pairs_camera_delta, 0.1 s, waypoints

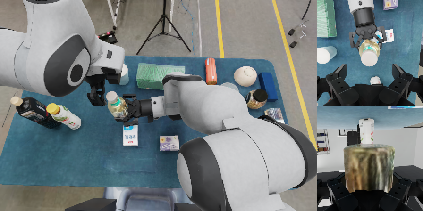R -183 24 737, -99 10 -5, 11 92 -38, 64. L -172 -50 563, -1 38 93, -8 92 -38, 84. Camera 839, 1 -37 -93

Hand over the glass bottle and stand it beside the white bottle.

R: position x=+0 y=-2 z=-4 rotation rx=+0.7 ry=-0.5 rz=+0.6 grip=-40 | L: position x=+0 y=-1 z=+1 rotation rx=+0.1 ry=+0.1 rz=-0.2 grip=+1
